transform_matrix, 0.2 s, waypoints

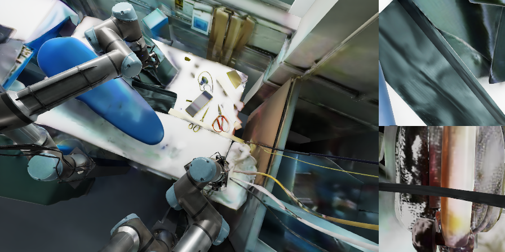R 459 -324 150, 17 -34 -93, 88 47 0, 88. L 612 254 193, -15 -21 -97, 94 -32 -8, 88. Camera 385 -192 984, 18 15 -97, 62 -79 0
right matrix: -0.438 0.882 0.175 0.459 0.815 0.472 -0.336 -0.324 -0.379 -0.005 -0.925 0.150; gripper: 0.088
left matrix: 0.294 0.943 -0.154 0.612 0.923 -0.322 -0.212 0.254 -0.249 -0.080 -0.965 0.193; gripper: 0.088

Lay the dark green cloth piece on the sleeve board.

right matrix: -0.437 0.882 0.178 0.458 0.817 0.472 -0.331 -0.325 -0.376 0.001 -0.927 0.150
left matrix: 0.675 0.712 -0.197 0.602 0.696 -0.702 -0.151 0.171 -0.246 -0.035 -0.969 0.147
